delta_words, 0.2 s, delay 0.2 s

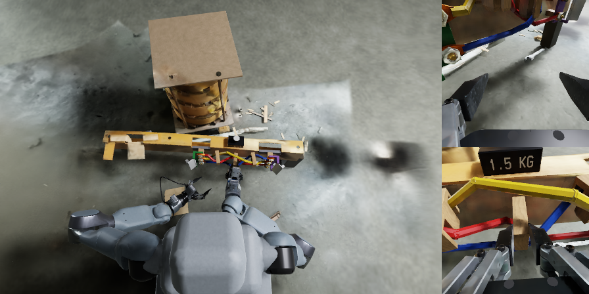R 93 1241 378, 10 50 86, 99 -1 -12, 20. L -70 1306 282, 73 32 60, 66 -8 -75, 87. Camera 1546, 1 93 36, 100 -1 0

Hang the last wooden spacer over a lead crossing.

R left 2 down 14 tipaway 0 close 13 L right 0 tipaway 0 open 1
